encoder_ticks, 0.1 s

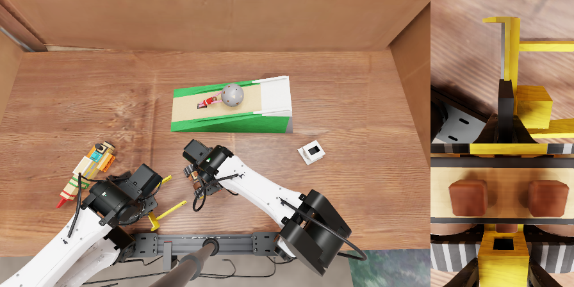R joints 49 95 63 -61 -1 21, 185 -39 72, -1 0 -100, 46 -89 0, 32. L joints -38 57 44 -77 -4 -70, 111 182 113, 5 5 -100, 54 -84 -2, 8. Camera 53 -33 850, 33 0 -95, -1 -100 0
2602,3126,2768,1349,2035,2290,32,1619,2698,2549,1177,1999,1255,8

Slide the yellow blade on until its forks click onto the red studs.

2598,3122,2772,1353,2035,2289,0,1619,2698,2549,1177,1999,1255,0
